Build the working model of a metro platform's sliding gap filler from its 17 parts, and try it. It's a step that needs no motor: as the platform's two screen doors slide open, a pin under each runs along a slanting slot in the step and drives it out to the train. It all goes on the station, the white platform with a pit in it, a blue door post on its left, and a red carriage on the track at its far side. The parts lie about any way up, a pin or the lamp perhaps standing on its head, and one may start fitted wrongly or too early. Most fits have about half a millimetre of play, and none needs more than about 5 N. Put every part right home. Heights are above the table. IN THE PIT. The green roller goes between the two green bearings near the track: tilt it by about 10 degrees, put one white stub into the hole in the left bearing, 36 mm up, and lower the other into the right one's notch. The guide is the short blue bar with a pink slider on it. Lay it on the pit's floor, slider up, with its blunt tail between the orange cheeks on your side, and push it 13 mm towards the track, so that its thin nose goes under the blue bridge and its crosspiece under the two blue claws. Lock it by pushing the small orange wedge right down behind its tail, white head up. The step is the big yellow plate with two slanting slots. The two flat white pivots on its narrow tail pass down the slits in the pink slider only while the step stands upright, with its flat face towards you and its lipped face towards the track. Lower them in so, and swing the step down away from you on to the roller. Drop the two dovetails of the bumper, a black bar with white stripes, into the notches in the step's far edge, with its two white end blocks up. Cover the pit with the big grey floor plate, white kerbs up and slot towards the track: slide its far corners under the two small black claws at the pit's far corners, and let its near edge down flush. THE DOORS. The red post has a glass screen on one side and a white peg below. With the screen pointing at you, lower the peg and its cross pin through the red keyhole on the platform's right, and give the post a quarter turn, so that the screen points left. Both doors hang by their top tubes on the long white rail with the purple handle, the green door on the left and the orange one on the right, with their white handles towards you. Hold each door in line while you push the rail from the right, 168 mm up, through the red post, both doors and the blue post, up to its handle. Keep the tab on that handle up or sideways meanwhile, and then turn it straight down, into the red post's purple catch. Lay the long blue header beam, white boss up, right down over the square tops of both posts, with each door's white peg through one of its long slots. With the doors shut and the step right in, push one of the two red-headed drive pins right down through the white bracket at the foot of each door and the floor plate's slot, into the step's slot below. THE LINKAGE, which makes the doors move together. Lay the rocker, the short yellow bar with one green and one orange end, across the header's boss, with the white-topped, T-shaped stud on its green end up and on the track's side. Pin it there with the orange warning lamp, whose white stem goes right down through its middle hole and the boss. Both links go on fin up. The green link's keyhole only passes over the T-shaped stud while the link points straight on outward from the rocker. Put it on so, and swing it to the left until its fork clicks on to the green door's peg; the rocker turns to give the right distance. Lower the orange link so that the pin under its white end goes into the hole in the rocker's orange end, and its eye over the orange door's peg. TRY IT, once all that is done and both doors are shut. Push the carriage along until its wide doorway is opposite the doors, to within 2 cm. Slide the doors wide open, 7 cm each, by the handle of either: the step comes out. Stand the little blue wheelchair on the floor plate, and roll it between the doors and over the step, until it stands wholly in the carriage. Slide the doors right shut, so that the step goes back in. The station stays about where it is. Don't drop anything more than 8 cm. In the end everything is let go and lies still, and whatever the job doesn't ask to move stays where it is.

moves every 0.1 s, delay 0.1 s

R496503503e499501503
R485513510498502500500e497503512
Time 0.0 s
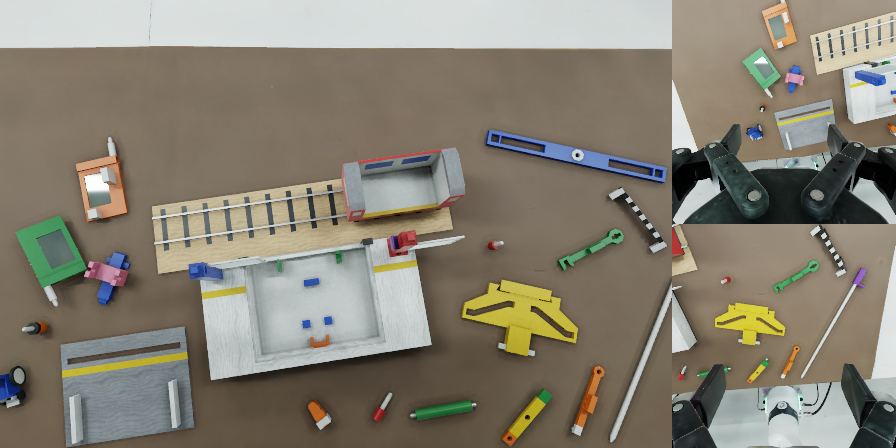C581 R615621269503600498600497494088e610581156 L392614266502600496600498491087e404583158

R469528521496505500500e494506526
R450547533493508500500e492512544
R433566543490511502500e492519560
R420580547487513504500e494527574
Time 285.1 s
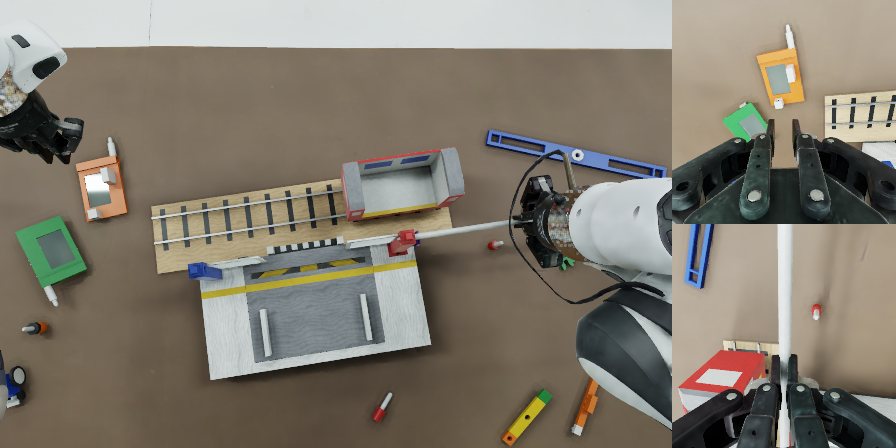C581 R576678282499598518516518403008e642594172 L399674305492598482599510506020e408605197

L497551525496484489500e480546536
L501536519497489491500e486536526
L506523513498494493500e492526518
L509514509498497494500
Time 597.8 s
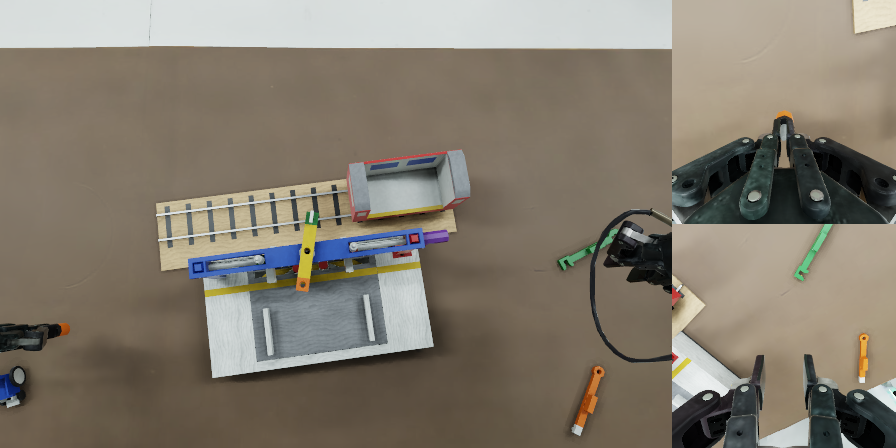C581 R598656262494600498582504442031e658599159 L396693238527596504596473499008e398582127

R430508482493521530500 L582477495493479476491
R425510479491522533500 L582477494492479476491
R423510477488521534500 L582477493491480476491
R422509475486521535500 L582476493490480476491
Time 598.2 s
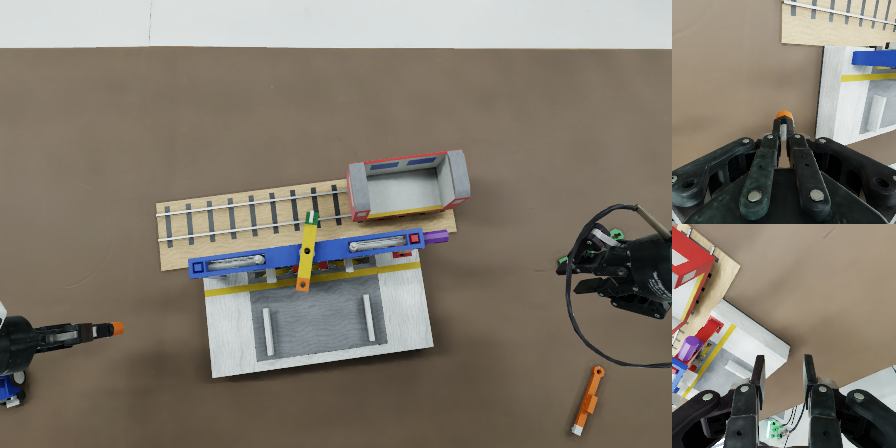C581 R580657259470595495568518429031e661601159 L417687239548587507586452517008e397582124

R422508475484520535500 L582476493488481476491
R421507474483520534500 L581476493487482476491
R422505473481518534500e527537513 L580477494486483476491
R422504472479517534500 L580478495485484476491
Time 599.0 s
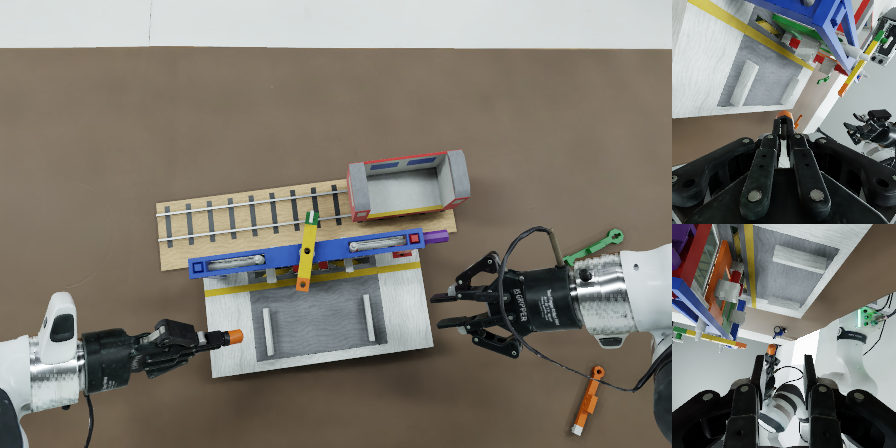C581 R536662247418556488526517405031e671617169 L467670237585551513537424553008e394583124

R431500476479508528500 L571488500482492480491
R435500479483505522500 L564493502482494482491
R449499484489504515500 L550497505485496487491
R462498490492503509500 L540498507488498490491
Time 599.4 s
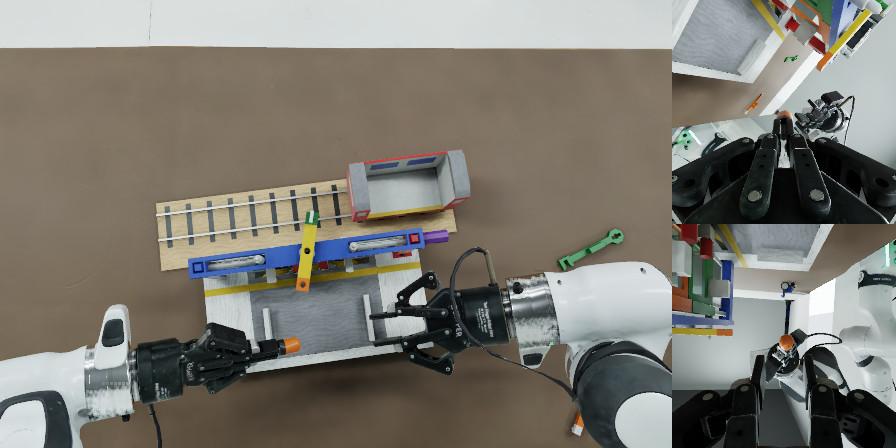C581 R515664240407533485517504402031e671629183 L487664235594531515514426566008e394582129

R481497496495503505500 L526499508492499495491
R494496500497503503500 L518500508495500497491
R502495503498503502500 L512501507496501499491
R505495504498504502500 L511501506497501500491
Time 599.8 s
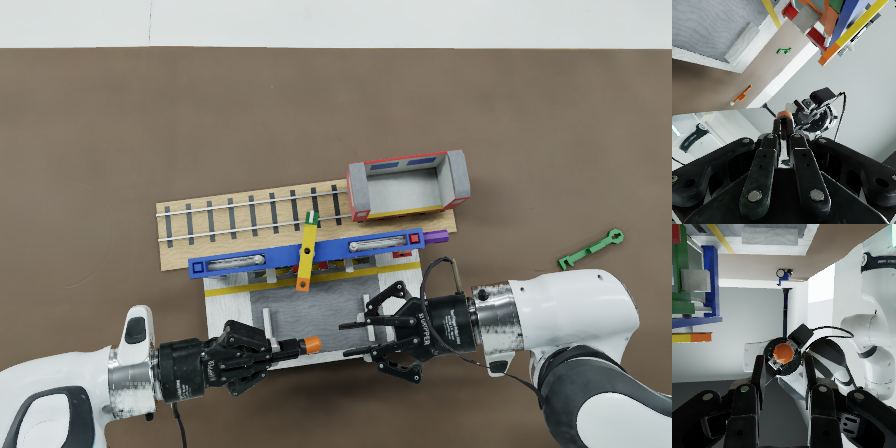C581 R507665237405528484517501402031e668634190 L492664235595526516507430571008e396581132

R505495504498503502500 L510502506497502500491
R504496503498503502500 L510502506497502500491
R504496502498503502500 L510503505497501500491
R504496500499502502500 L507504504497501501491
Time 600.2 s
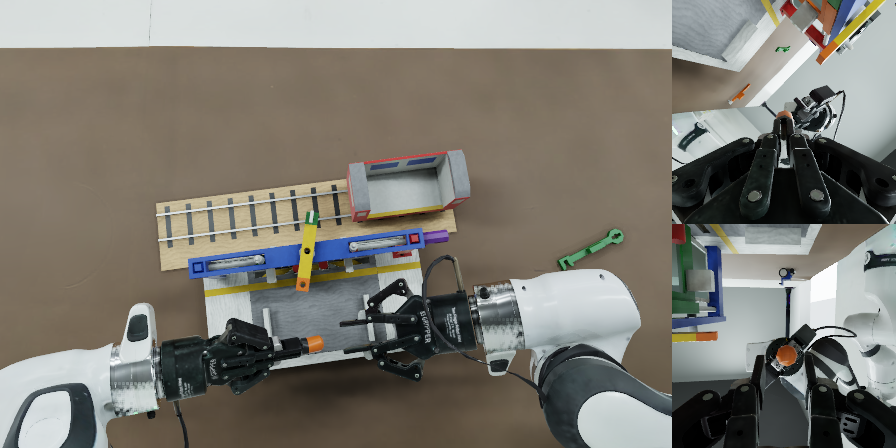C581 R507665239405528485516500401031e668634190 L493663236596525515507430571008e397581133

R503497498 L505503503
R502498496 L502501501
R500498496
R499499497 L498498498
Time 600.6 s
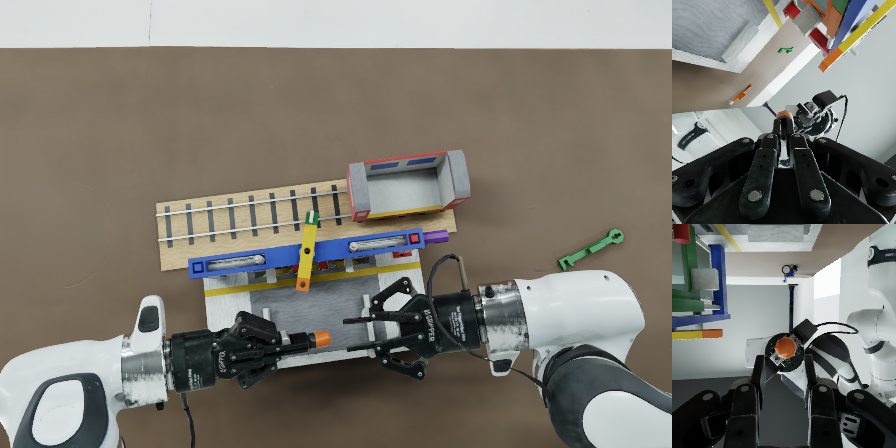C581 R508664239404526486514499401031e669635190 L495664237595526514508432573008e399581136

R499499498 L497498497
L497498497
L497498497
L497498497
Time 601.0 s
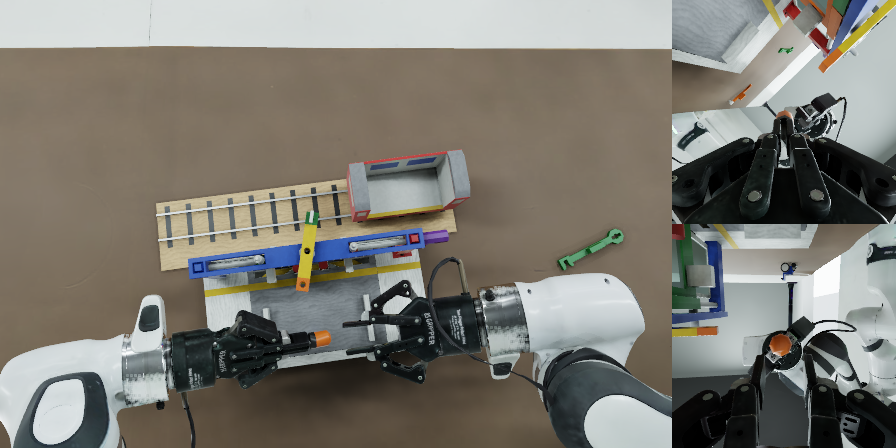C581 R508663238404525486514500401031e669636189 L495664238595526514508432573008e399581136

R500502501 L497498497
R500502501 L497498497
R500502501 L497498497
R500502501 L497498497
R500502501 L497499497
R500502501 L497501497
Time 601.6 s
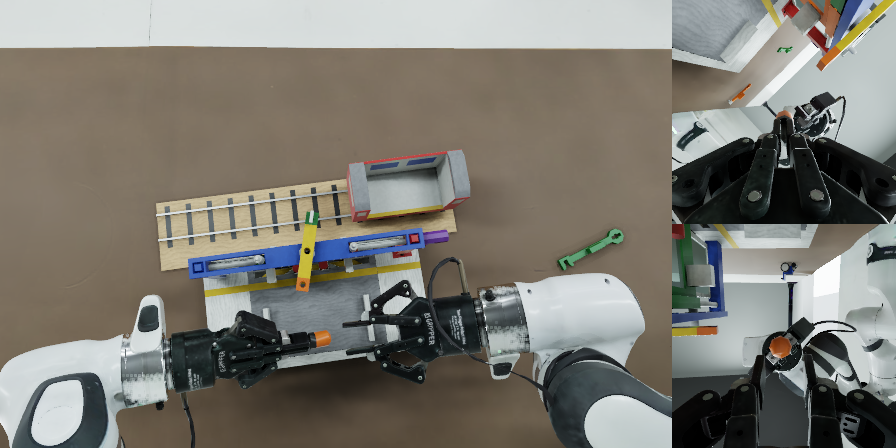C581 R508663238404525486514500401031e669636189 L495664238596526514508432572008e399581136

R500502501 L497502498
R500502501 L498502498
R500502501
R500502501
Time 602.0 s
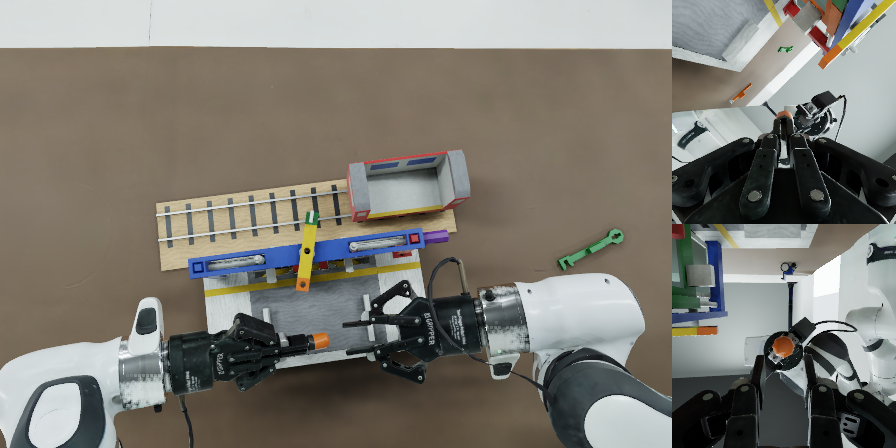C581 R508663238404525486514500401031e669636190 L495664237596526514508432573008e399581135

R500502501
R500502501
R500502501
R490504499498499499509
R480507497496499498509
R472509496496498498508
R466509497496499499500
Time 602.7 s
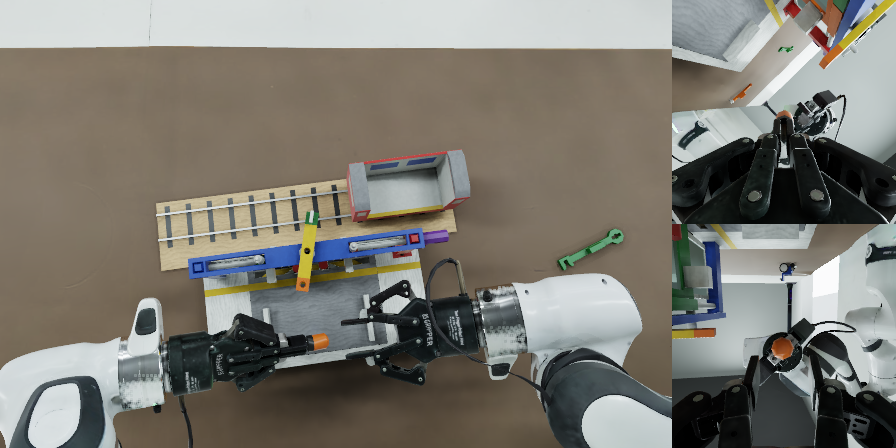C581 R507664237404525485515499401040e668636191 L495664237596526514508432573008e398581135

R468508499497500499500
R473506501497500499500
R482503502497500498500
R490502504497500498500
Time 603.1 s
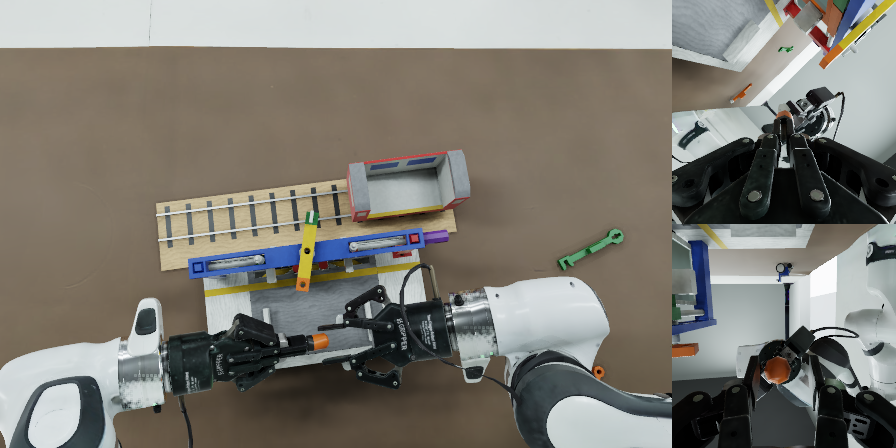C581 R499667235405525484516498401040e663636196 L495664237596526514508432573008e398581135

R495501505497501498500
R496501504497501498500
R496502503497501498500
R496502502498501498500
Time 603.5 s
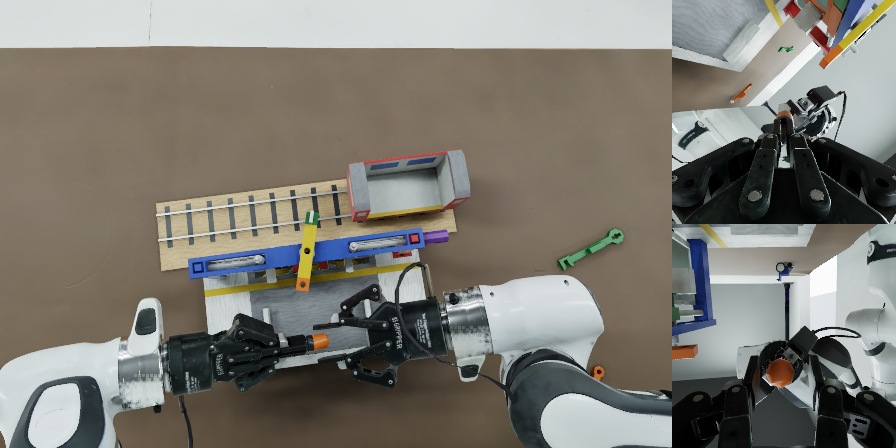C581 R498666236405525484516498401040e662636197 L495664237596526514508432573008e398581135

R496502502
R496502502
R497502502
R498502501
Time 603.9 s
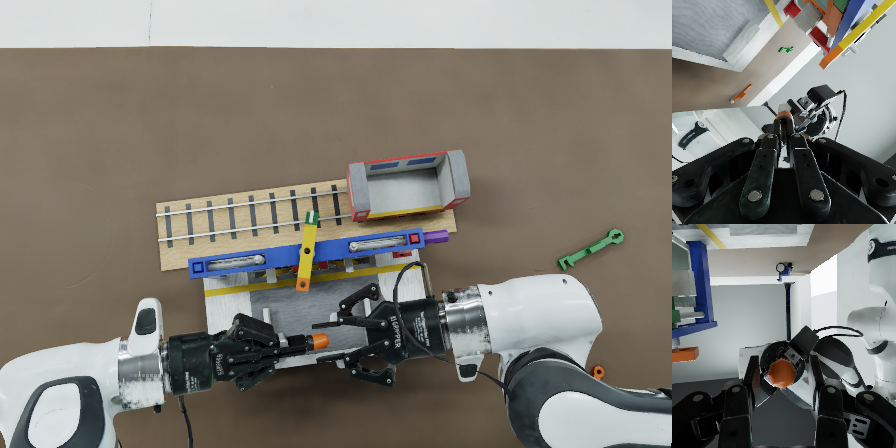C581 R497666236405525484515496401040e661636198 L495664237596526514508432573008e398581135

hold
hold
hold
hold
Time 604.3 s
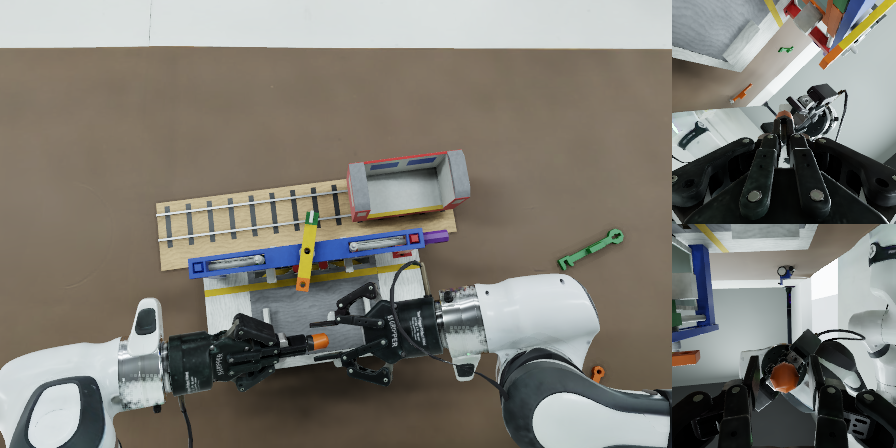C581 R497667237405527484515496401040e660634198 L495664237596526514508432573008e398581135

hold
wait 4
R501498499499499501461
R501498499499499501461
R501498499499499501462
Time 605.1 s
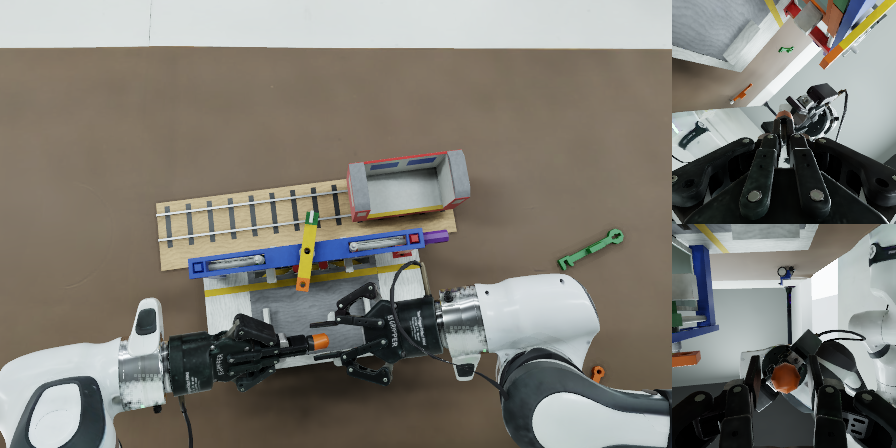C581 R497667236405527484515496401022e660634198 L495664237595527514509432573008e399581135

R501498500500500501478
R501498500500500501479
R501498500500500501479
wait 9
L500500500500500499514
L500501500500500499511
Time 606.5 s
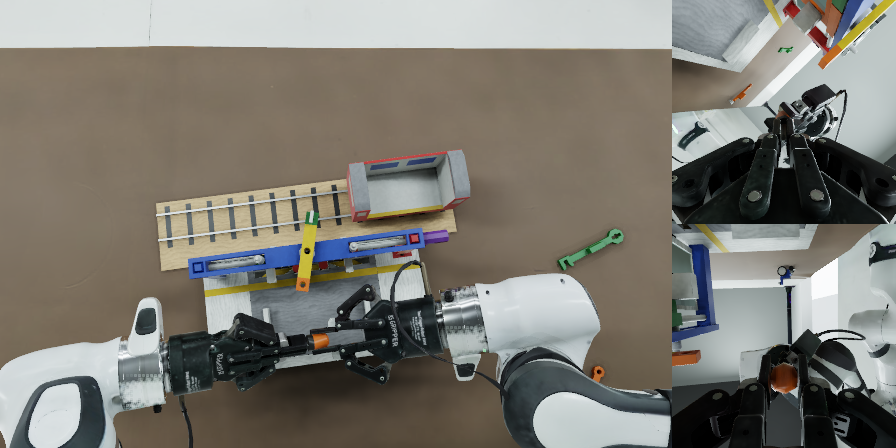C581 R497667237405527484515496401022e660634198 L495664237595526514509432572008e399581135

L500501500500500499511
hold
R498500497
R497500495
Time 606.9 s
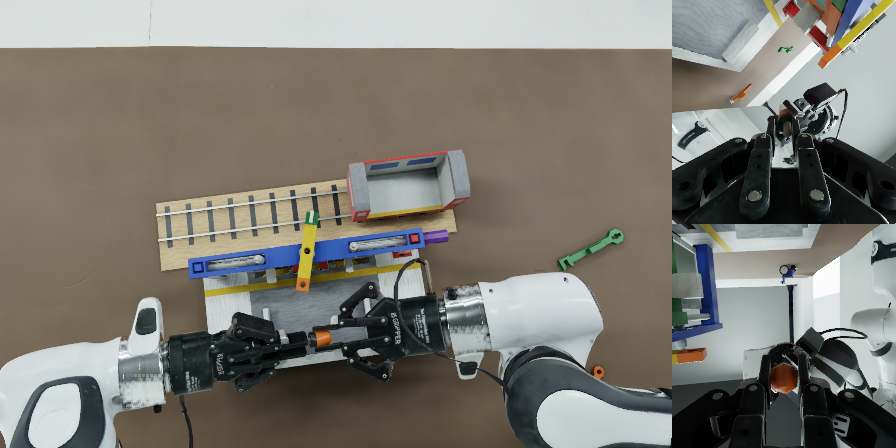C581 R498667238405526485514496401022e661635198 L495664237596526514509432572019e399581135

R497501495
R498501496
R498500498 L499502501
L500502501
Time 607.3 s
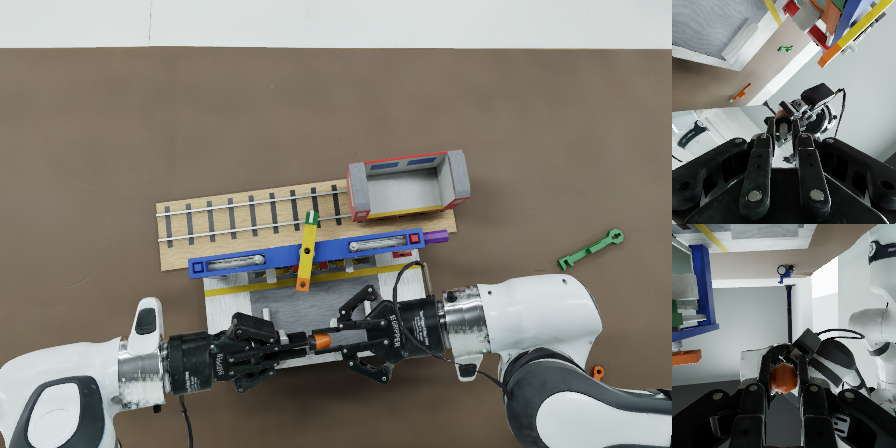C581 R497667236405526484515495401022e661635198 L495663237596526513508432572019e399581135

L500502501
L500502500
hold
hold
hold
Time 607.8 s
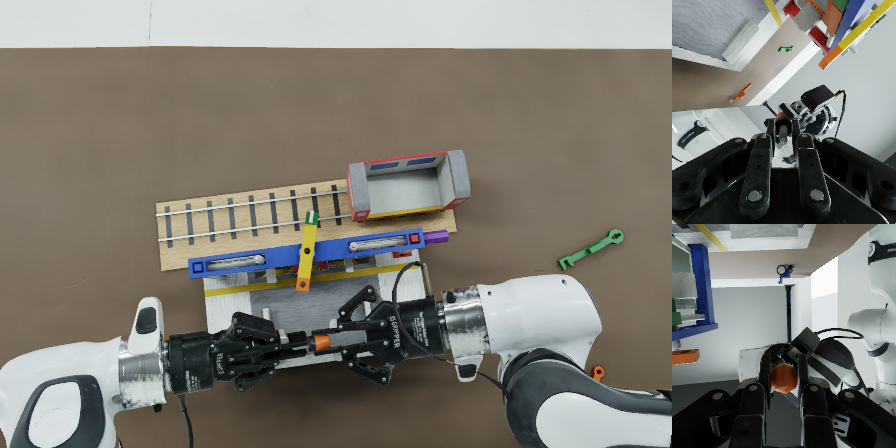C581 R497667236405526484515496401022e661635198 L495664237596526514508432573019e399581135

hold
hold
hold
hold
